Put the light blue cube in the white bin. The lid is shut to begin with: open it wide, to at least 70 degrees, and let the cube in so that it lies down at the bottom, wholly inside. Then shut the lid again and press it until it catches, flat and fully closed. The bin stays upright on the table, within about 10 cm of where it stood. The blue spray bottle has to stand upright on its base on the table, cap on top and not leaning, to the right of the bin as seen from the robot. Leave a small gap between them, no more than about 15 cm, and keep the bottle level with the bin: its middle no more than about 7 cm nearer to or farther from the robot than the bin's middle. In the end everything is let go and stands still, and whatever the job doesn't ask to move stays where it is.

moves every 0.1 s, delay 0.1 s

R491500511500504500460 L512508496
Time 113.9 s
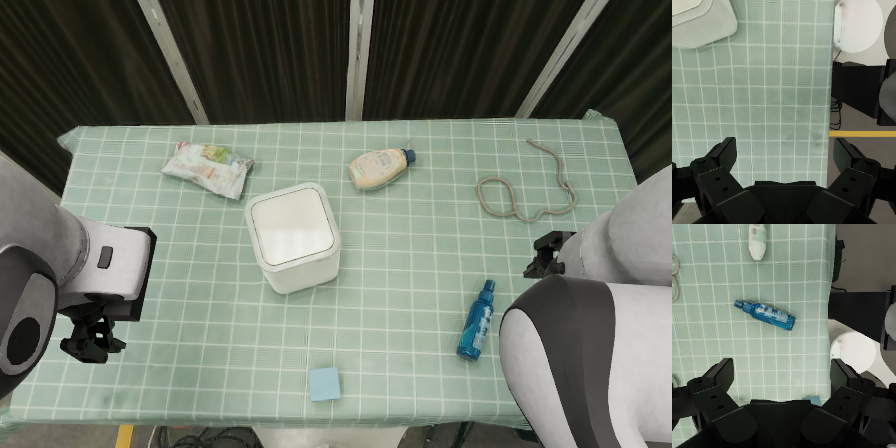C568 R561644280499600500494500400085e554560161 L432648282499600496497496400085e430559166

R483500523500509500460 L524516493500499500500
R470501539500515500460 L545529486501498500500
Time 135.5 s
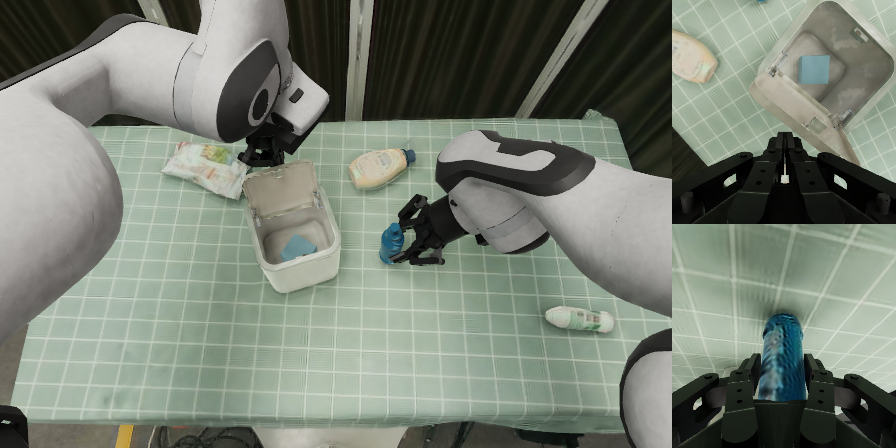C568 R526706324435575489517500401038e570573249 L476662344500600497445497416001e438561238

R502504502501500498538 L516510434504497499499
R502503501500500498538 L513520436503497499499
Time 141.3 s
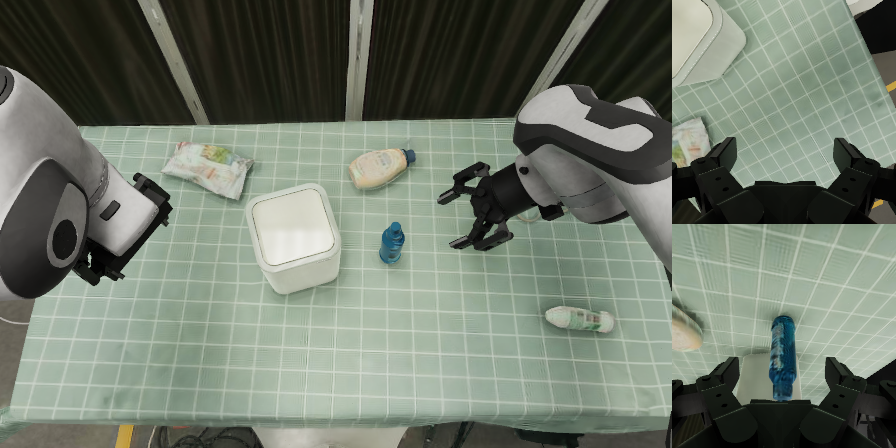C568 R547688328436576489516499401076e573567240 L431653304500600500447500415085e432553190

done
